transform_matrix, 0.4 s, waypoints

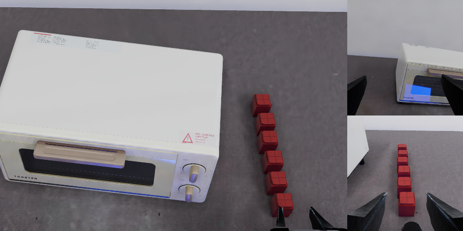R 343 -302 102, 94 -2 -34, -3 -100 -1, 50. L 244 265 273, 97 -23 -4, -22 -95 20, 93. Camera -2 -6 921, 55 -10 -83, -5 -99 9
right matrix: 0.339 -0.026 0.940 0.343 -0.015 -1.000 -0.022 -0.302 0.941 -0.006 -0.339 0.102; gripper: 0.050
left matrix: 0.088 -0.221 0.971 0.244 0.186 -0.954 -0.234 0.265 0.979 0.201 -0.043 0.273; gripper: 0.093

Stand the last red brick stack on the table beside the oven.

right matrix: 0.365 -0.035 0.930 0.341 -0.017 -0.999 -0.030 -0.303 0.931 -0.005 -0.365 0.096
left matrix: 0.087 -0.221 0.971 0.244 0.185 -0.954 -0.234 0.265 0.979 0.200 -0.042 0.273
